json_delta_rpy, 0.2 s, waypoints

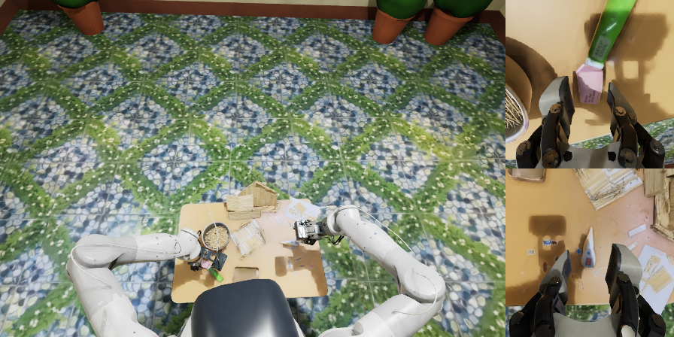R 401 -212 123, -3 68 -73, 100 8 4, 44. L 304 184 16, -9 -16 -98, -94 34 3, 43. Camera 72 -11 1275, 49 -1 -87, 1 -100 2

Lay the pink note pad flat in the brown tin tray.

{"right": {"position": {"x": 0.2, "y": -0.1, "z": 0.2}, "rotation": {"roll": 0.2, "pitch": -0.1, "yaw": 0.2}}, "left": {"position": {"x": -0.3, "y": -1.0, "z": -4.1}, "rotation": {"roll": -0.2, "pitch": 0.0, "yaw": 0.9}, "grip": 0.35}}
